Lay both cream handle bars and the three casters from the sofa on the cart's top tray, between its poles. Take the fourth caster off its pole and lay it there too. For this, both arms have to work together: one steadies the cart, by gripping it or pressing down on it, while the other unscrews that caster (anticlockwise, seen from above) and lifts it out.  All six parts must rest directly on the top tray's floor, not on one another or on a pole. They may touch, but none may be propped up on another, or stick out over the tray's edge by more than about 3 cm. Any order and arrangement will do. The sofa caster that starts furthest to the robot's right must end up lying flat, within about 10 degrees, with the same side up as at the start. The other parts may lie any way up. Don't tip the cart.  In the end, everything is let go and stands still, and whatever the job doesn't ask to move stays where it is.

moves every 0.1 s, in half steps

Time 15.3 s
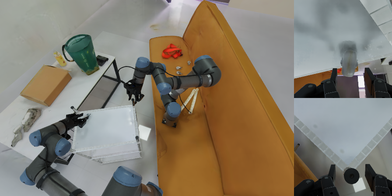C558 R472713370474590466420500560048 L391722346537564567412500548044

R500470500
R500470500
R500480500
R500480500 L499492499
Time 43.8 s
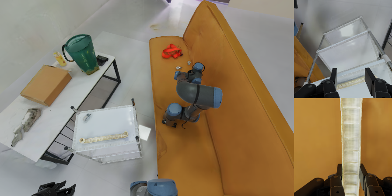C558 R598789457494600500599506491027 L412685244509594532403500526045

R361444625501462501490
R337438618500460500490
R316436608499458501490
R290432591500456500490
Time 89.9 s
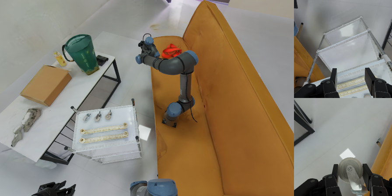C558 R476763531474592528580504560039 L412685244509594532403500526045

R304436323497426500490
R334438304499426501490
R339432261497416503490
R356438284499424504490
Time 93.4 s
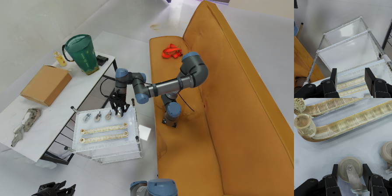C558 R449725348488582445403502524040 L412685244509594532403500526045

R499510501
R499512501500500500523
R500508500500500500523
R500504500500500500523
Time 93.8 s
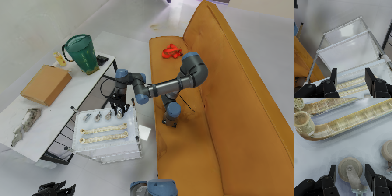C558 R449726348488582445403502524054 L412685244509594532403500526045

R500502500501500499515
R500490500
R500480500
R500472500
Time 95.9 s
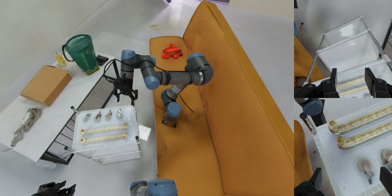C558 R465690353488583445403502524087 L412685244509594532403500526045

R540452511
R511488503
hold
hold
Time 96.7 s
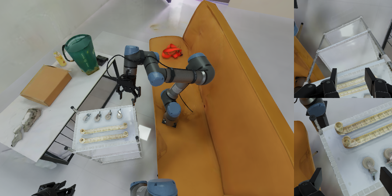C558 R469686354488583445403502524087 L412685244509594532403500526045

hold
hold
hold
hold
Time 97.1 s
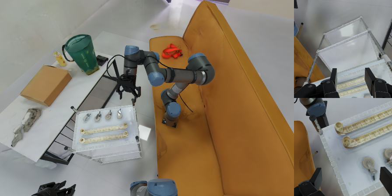C558 R469686354488583445403502524087 L412685244509594532403500526045

hold
hold
hold
hold
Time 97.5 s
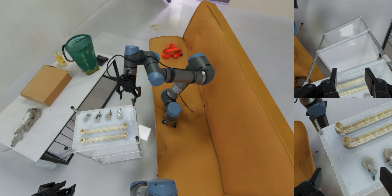C558 R469686354488583445403502524087 L412685244509594532403500526045

done
